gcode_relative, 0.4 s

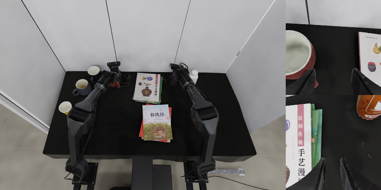R 504 -195 111, 42 9 -90, -15 -97 -16, 19. L 533 122 126, 59 -19 -79, -7 -98 18, 49. Camera -117 3 970, 52 -2 -85, -2 -100 1

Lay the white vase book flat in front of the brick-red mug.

T1 G91 G1 X15.5 Y24.1 Z-15.0 A1.2 B-0.5 C1.0 S17.9
T2 G91 G1 X12.1 Y-39.8 Z-18.5 A-1.3 B0.0 C-1.0 S39.8
